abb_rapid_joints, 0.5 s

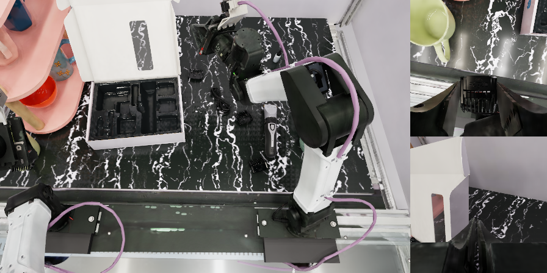R joints 24 111 57 63 -12 18, 475 -34 221, 79 60 15, 62 -74 -27, 1. L joints 32 32 45 -71 12 18, 117 352 167, 56 11 -82, 19 -98 0, 45. Camera -103 -67 724, 45 0 -90, 2 -100 1
T_ROB_R: MoveAbsJ [24.5,111.1,56.6,63.1,-12.2,17.7], vmax, fine, tool0;
T_ROB_R: g_MoveTo 0.9;
T_ROB_L: MoveAbsJ [32.2,32.1,45.4,-70.6,11.7,17.9], vmax, fine, tool0;
T_ROB_L: g_MoveTo 45.4;

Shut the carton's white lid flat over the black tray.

T_ROB_R: MoveAbsJ [18.1,129.3,88.7,44.7,-34.8,30.1], vmax, fine, tool0;
T_ROB_R: g_MoveTo 0.0;
T_ROB_L: g_MoveTo 0.0;
